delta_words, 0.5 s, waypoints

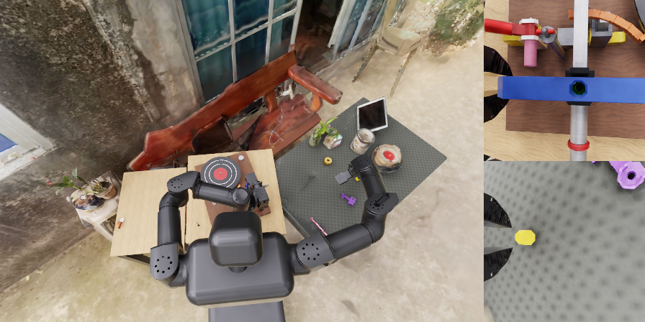R 639 1239 590, 43 88 18, -38 0 93, 22. L 55 1200 382, -1 100 -1, 94 1 33, 16. Camera 1300, -2 87 49, 100 2 0

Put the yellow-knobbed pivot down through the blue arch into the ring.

R right 0 tipaway 0 close 1 L right 6 up 20 near 11 tipright 1 close 1
